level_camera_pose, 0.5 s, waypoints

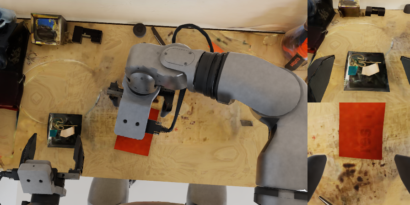R -34 639 34, -8 93 -36, -98 0 22, 81. L -197 636 -28, 4 38 92, 100 0 -4, 81. Camera 699, -1 100 7, 100 1 0
R491660258492593464402500522081 L451659243504538592600500496081

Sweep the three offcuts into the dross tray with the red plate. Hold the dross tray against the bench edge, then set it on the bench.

done
